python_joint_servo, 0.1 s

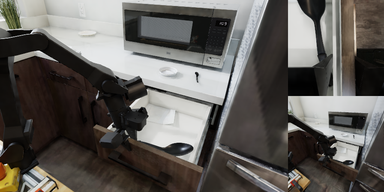R joints -32 98 55 -33 17 46, 257 -220 -70, 4 -38 -93, -99 -16 2, 31. Camera -62 -500 391, 68 50 -53, 60 -80 2
arm.servo_j([-0.558, 1.709, 0.968, -0.581, 0.302, 0.811])
arm.gripper.move(0.031)

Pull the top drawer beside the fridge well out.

arm.servo_j([-0.567, 1.694, 0.947, -0.575, 0.304, 0.790])
arm.gripper.move(0.028)
